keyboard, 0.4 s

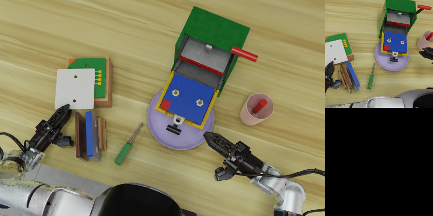R 107 769 140, -80 1 60, 2 100 2, 28. L -262 901 241, 58 1 81, 1 -100 0, 25. Camera 978, 0 97 26, 100 0 0

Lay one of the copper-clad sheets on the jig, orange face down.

R> a10 r3 w6 q4 j1 L> a1 f1 s1 x25
